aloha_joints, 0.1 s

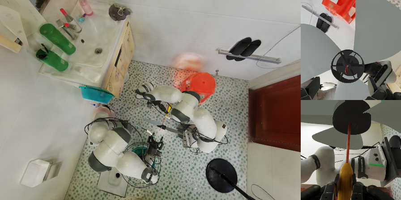R joints 51 48 3 -87 11 45 -81, 166 -111 630, -71 -70 2, -2 0 -100, 26. L joints -95 30 -36 -131 80 69 -13, -31 -41 630, 94 -34 -2, 28 80 -53, 89. Camera 66 -2 1543, 23 5 -97, 6 -100 -4
[-1.654, 0.522, -0.629, -2.284, 1.399, 1.197, -0.235, 1.00, 0.888, 0.844, 0.052, -1.519, 0.190, 0.792, -1.421, 0.29]

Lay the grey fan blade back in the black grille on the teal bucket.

[-1.653, 0.524, -0.625, -2.284, 1.405, 1.200, -0.200, 1.00, 0.888, 0.844, 0.052, -1.519, 0.190, 0.792, -1.421, 0.09]
